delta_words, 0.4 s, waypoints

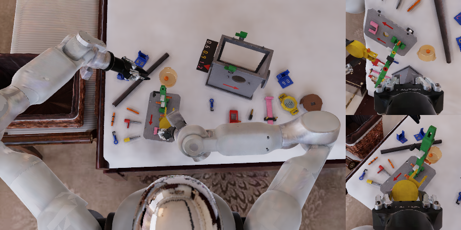R -7 1120 320, -27 87 41, 83 0 56, 64. L -87 1053 499, 69 72 6, -36 27 89, 29. Camera 1278, 1 95 31, 100 -1 0

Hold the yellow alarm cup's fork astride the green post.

R left 32 down 24 away 30 cw 2 close 41 L left 14 up 2 away 12 tipnear 4 ccw 8 tipright 2 open 1
